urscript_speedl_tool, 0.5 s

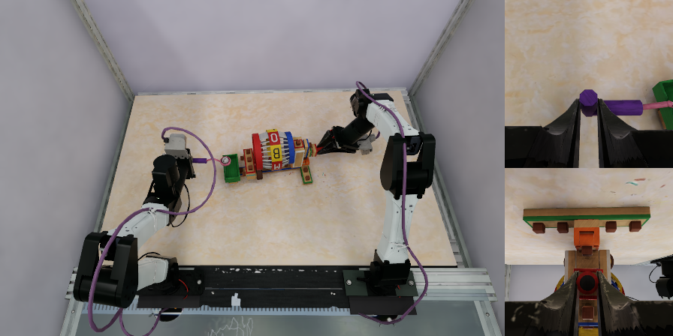R 200 868 565, -50 87 -6, 12 -1 -99, 17. L -241 835 525, 6 29 95, 100 -1 -6, 16. Camera 959, -3 87 50, 100 4 0

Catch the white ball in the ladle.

speedl(in_tool([-0.003, 0.007, -0.005, -0.01, 0.00, 0.01]), a=5) # right
rq_move(245) # right
speedl(in_tool([0.001, 0.002, 0.001, 0.00, 0.00, 0.00]), a=5) # left
rq_move(253) # left
